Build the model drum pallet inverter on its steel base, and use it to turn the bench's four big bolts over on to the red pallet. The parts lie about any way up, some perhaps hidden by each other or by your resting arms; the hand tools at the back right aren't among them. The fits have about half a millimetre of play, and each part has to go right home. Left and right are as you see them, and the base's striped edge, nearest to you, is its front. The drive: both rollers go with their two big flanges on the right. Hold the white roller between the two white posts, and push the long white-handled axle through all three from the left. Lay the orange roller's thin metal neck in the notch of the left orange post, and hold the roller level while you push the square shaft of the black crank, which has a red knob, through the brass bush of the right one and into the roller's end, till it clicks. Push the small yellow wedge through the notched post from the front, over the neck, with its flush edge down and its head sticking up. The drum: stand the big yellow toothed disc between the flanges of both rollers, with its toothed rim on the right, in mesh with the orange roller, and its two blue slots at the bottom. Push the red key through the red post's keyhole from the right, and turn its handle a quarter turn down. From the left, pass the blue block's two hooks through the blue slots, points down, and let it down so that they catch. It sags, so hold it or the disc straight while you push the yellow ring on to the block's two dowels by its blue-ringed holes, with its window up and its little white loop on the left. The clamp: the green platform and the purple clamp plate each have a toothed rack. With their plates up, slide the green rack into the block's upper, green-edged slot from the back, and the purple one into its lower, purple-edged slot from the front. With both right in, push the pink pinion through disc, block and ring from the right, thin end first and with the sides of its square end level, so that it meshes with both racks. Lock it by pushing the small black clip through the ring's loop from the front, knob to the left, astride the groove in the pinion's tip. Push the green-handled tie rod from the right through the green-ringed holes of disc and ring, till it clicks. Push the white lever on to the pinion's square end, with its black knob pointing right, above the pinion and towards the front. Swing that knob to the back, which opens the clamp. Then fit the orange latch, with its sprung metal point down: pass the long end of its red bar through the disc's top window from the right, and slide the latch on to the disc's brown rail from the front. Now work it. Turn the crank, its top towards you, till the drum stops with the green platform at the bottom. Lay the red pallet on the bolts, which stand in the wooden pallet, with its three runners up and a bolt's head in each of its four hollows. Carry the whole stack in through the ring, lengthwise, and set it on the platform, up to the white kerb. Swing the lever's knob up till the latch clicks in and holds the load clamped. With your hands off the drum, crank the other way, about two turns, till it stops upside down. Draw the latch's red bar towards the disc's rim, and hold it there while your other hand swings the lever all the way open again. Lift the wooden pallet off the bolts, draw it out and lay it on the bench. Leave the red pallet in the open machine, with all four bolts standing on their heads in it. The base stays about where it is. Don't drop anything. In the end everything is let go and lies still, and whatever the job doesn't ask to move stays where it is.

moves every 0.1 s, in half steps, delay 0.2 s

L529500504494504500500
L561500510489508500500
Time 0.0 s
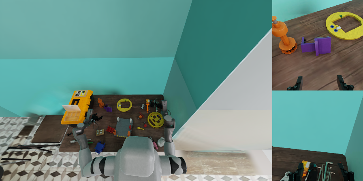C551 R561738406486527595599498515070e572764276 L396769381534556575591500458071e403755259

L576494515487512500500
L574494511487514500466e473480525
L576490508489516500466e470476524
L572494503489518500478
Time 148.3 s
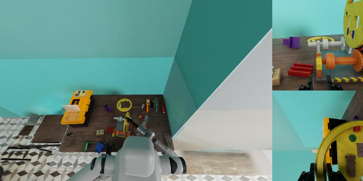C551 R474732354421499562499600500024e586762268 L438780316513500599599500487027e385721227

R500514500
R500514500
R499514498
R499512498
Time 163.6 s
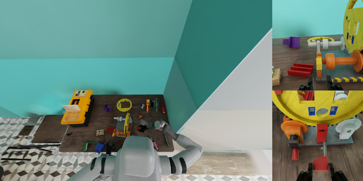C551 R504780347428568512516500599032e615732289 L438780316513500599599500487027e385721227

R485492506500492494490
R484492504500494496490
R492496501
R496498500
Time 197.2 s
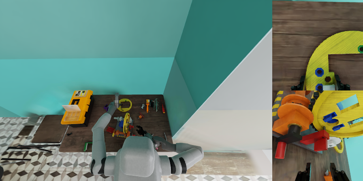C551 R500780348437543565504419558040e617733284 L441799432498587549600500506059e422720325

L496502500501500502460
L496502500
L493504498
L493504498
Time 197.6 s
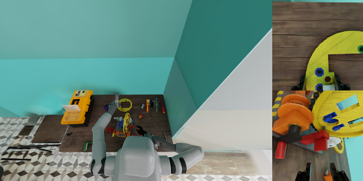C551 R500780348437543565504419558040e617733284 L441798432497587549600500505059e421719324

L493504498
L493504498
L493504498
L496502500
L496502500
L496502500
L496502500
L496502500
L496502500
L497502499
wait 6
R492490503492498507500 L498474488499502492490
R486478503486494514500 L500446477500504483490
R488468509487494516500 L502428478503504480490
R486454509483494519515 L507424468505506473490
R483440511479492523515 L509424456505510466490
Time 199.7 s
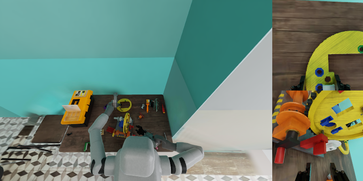C551 R498778348432544559508425566040e618732284 L440791427505587549600492504059e411718320

R481430513479490525509 L500430449503510463490
R484432514481492524500 L502436446503508463490
R483442513479492523500 L502444446501508463490
R483450513479492523500 L503448444501508463490
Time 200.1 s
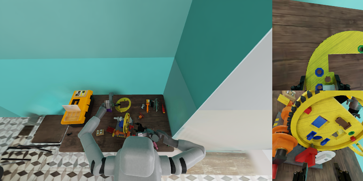C551 R494766348421540546516440578054e619729285 L441778417530582550594467498059e396716309

R482460515479492525500 L503452444501506463490
R481470513479492525500 L502458442500508464490
R483486513477492523500 L503464439498508465490
R481496511477492523500 L501468440497506463490
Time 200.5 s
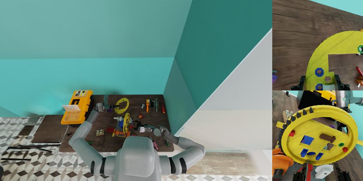C551 R490758350412532534519458589054e618730287 L441769405553570547582443493059e385714297

R481508513477492523500 L503474437497506463490
R481516511477490523500 L503480437497506463490
R483520511477492523500 L506488434497504463490
R480518509475492524500 L505492432495504463490
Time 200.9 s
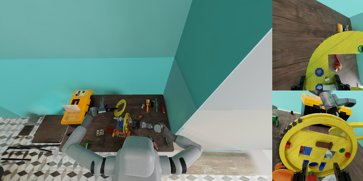C551 R486758351405520522518477596054e614734289 L442764392572554543563423491059e379713286

R480512509475492524500 L504500430493504464490
R481504511477492523500 L505504432493504464490
R488500507486496514500 L506516430493502464490
R496502506 L508522429491502465490
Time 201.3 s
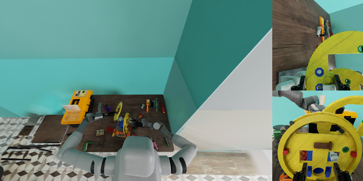C551 R482759352401506513513497599054e608739291 L443763379585534539540409493059e376712278

L511532430491502465490
L511532443493500469490
L508528457494500477490
L510524471496500482490e506528493
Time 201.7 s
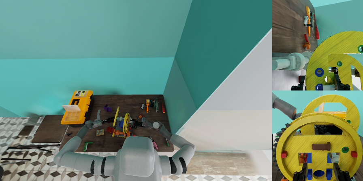C551 R481760353401505513513499599054e607741292 L444768365591515538517402497059e375713273

L513524483497500486490e508530497
L512520487498500488490
L509512490500500489490
L508510493500500489490
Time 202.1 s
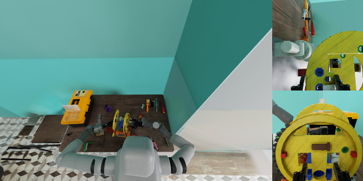C551 R481760353401505513513500599054e606741292 L446773360593507537508400500059e376717272

L509510495499500492490
L509508495500500494490
L508506493499500492490
L508508493499500492490
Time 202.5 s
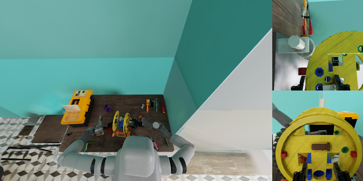C551 R481760353401505513513500599054e606741292 L446776359593503537503400500059e377720273

L507506495
L504500500
L505494502
L505494502
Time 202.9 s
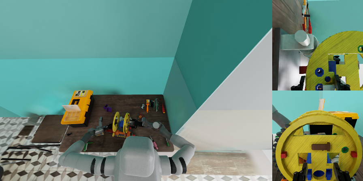C551 R481760353401505513513500599054e606741292 L447778357593501537501400501059e378721273

L505494502
L505492502
L505492502
L503492503
L503494503
L503494503
L503492503
L505492502
L505492502
L505494502
L503494503
L503492503
L505492502
L505494502
L503492501
L503492503
L505492502
L505494502
L503494503
L503492503
L503492503
L503492501
R483500500 L503494501
R471502502 L505494502
R467502502 L505494502
R473504501 L503494503
R481504501 L503494503
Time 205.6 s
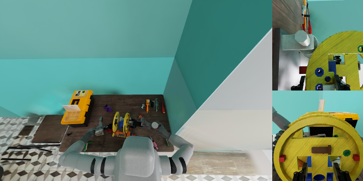C551 R478759353401504513513500599054e604742293 L447778358593501537501400501059e378721273

R485504501 L505492502
R485504501 L505492502
R484504502 L503492501
R484504502 L503494501
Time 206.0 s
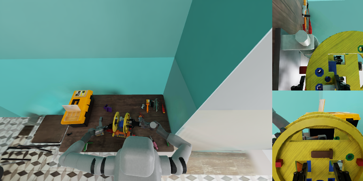C551 R473760354401504513513500599054e601744295 L447778357593501537501400501059e378721273

R485504501 L503494503
R491504499500498500460 L503494503
R497504499500498500460 L503492503
R500502500500500500460 L505492502
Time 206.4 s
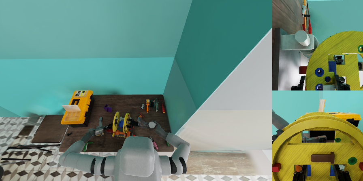C551 R471760354401504513513500599042e599744296 L447778358593501537501400501059e378721273

R500502500499500498463 L505494502
R500502500499500498463 L504494500
R500502500500500500463 L503492503
L503492503
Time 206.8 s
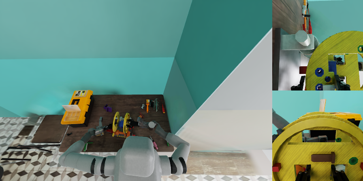C551 R471760354401504513513500599038e599744296 L447778358593501537501400501059e378721273

L503492503
L503492503
L503492503
L503494501
L503496501
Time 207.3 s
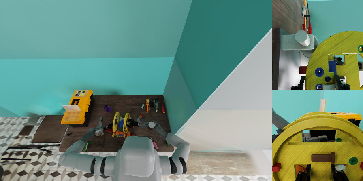C551 R471760354401504512512500599038e599744296 L447778358593501537501400501059e378721273

hold
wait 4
R503500501501500502490
R504500500501500504490
R504500500500500504490
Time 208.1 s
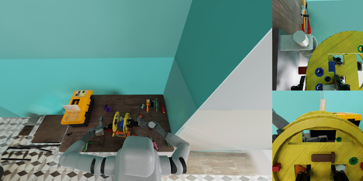C551 R471760354401503512512500599038e599745296 L447777358593500537500400501059e378722273

R504500500500502504490
R503500501501502504490
R502500499501500504490
R504500500501500504490
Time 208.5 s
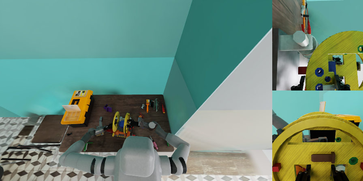C551 R471760354401500513513500599038e599745295 L447777358593500537500400500059e378722273

hold
hold
hold
hold
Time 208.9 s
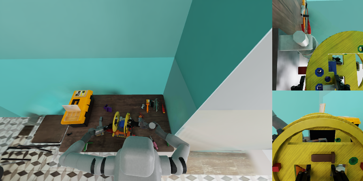C551 R472760354401498513513499599038e599746295 L447777358593500537500400500059e378722273

R502500499499500503490
hold
hold
hold
hold
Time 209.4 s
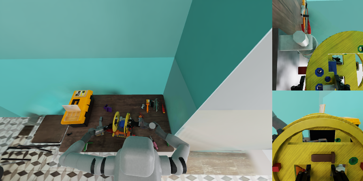C551 R472760354401497513513500599038e599746294 L447777358593500537500400500059e378722273

hold
L502496499
L502494499499498498490
L504496499
L504502499
L504504499
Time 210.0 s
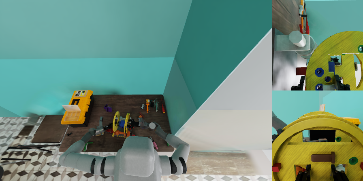C551 R472760354401497513513500599038e599746294 L448776358593499538498400500059e378721273

L503504497
L503502497
L506502498
L506500498
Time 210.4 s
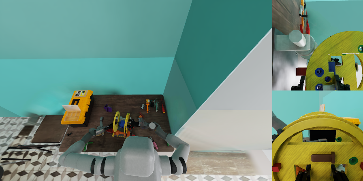C551 R472760354401497513513500599038e599746294 L449776358593499538499400501059e378721273

L504500499
L504502499
L506500498
L506500498
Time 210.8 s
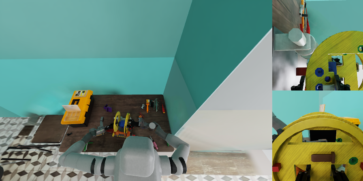C551 R472760354401497513513500599038e599746294 L450776358593499538499400501059e378721273

L506500498
L508500497
L512500498
L508500497
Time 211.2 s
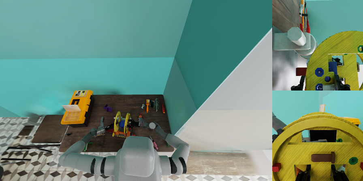C551 R472760354401497513513500599038e599746294 L452776357593499538499400501059e378721273

L500500500
hold
hold
hold
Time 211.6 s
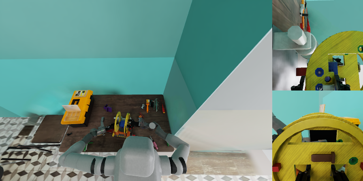C551 R472760354401497513513500599038e599746294 L452777357592500538499400501059e378721273

hold
L500500500500500500514
L500500500500500500513
L500500500500500500510
hold
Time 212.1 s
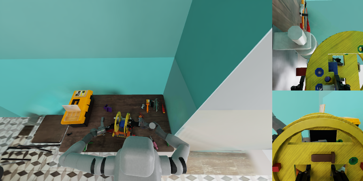C551 R472760354401497513513500599038e599746294 L452776357592499538499400501068e378722273

hold
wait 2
R500500500501500502516 L483502500
R500500500501500502516 L468502501
R500500500500500500513 L444502506
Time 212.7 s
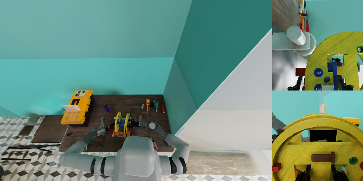C551 R472760354401497513513500599039e599746294 L452776357593499538498400501070e378722273

L435502509
L452504509
L481502505
hold
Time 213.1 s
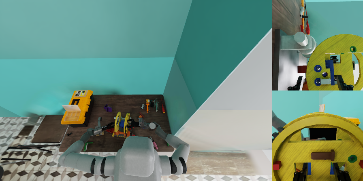C551 R472760354401497513513500599052e599746294 L441777358592499538499400501070e378721273

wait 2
R515500499
R531500497
R525500499
R521502499
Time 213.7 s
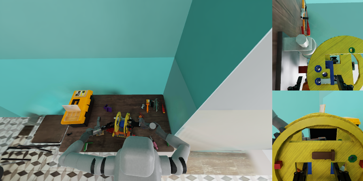C551 R474760353401497513513500599052e599746294 L441777358592499538499400501070e378721273

R521500494
R523502498
R518500498
R516500498
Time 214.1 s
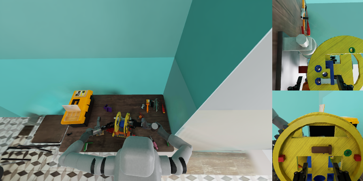C551 R479760353401497513513500599052e603744292 L441777358592499538499400501070e378721273

R516500496
R516500496 Le501508491
R516500496 Le501508491
R510500498
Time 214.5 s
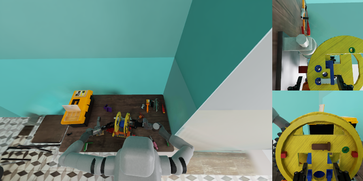C551 R482760352401497513513500599052e605743290 L441777358593500538499400501070e378721273

L504502499
hold
hold
hold
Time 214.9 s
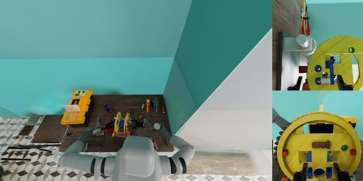C551 R483761352401497513513500599052e606743290 L441777358592500538499400501070e377721272

hold
L490492491510498511500
L476486481522498524500
L470482477525496527461
L478484474526494525461
L487490471527492522473
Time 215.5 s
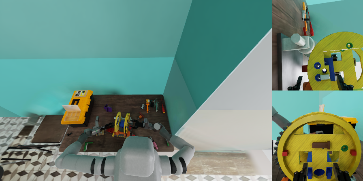C551 R483761352401497513513500599052e606743290 L438775356592505540510401490064e375716269

L491494469525488521492
L495498468524486519500
L500500464524486519500
L501502463523484517500
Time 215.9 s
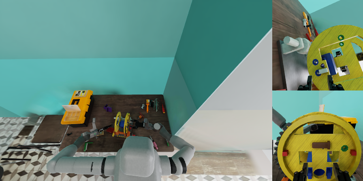C551 R483760352401497513513500599052e606743290 L435772351586511550529409470031e372704263

L501502463523482517500
L501506463523480515500
L503506463522480513500
L503510463519478512500
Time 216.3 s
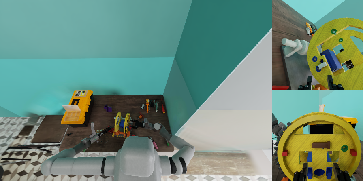C551 R483760352401497513513500599052e606743290 L435771346577509564545421458031e372696261

L501508463519476512500
L498508460519474512500
L498510460521474509500
L496512459519474510500
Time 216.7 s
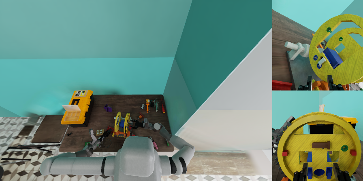C551 R483760352401497513513500599052e606743290 L434772340563504578560434455031e372697260

L489512459517472511500
L480510458515472512500
L492508471507484506500
L471504468510476511500e519534389
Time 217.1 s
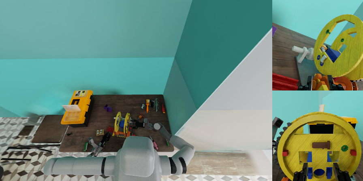C551 R483760352401497513513500599052e606743290 L434774333549498587572444458031e372704257

L452508451513466517500e534536349
L431510440513456525500e551534326
L407512432508452529500e560512333
L407512434503456526500e562496362
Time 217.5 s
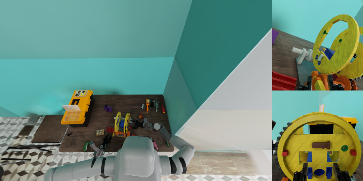C551 R483760352401497513513500599052e606743290 L432773327537492593581454464031e376710242

L448506462501476515500
L455502470499484513500
L446500464497482520500e555484422
L453504464498484518500e565490416
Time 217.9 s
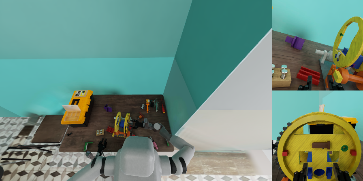C551 R483760352401497513513500599052e606743290 L419774318518494598592467481031e387710219

L446500464496482518500
L441500462494482524500
L451502465494486517500e557482447
L451504465490488519500e565484446
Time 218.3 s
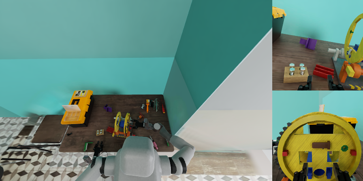C551 R483760352401497513513500599052e606743290 L408775310507499600598481493031e397707207

L439502461488486526500
L450500469492490520500
L454504468491492521500e560494465
L446508462486490526500e577496461
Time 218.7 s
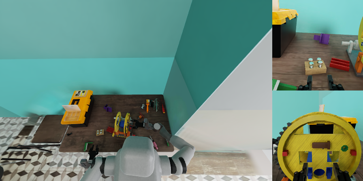C551 R483760352401497513513500599052e606743290 L399775304499506600600494502031e408703198

L450502469490488519500
L455506472488492519500
L449514465484492527500e563512479
L461508474490494519500e567522480
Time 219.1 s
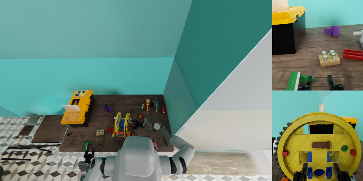C551 R483760352401497513513500599052e606743290 L390777298492514599599510506031e418703193

L458512477492492518500
L455520476489494523500
L462518478490494519500e545532496
L472520487494494513500e546542498
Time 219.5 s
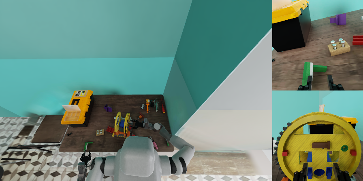C551 R483760352401497513513500599052e606743290 L382780292485521597596527508031e427706190

L474522493500494511500
L479524495499496509500
L486520497498498507500
L489514498500498504500
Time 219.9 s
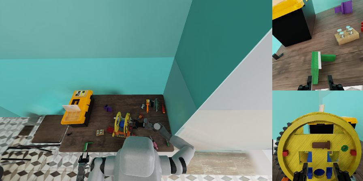C551 R483760352401497513513500599052e606743290 L377785289481524595593535510031e433712190

L489512498500498504500e514522503
L490512497e515522505
L490512497500498504500
L491512499500498504500
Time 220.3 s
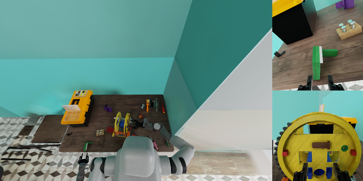C551 R483760352401497513513500599052e606743290 L375788288479524595592538510031e434716191

L492508501
L496502501
hold
hold
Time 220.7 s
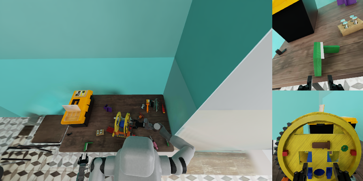C551 R483760352401497513513500599052e606743290 L374790288478524594591539511031e435718192

hold
L492504524
L487510539501502502500
L487508541
L489508534
L491506529
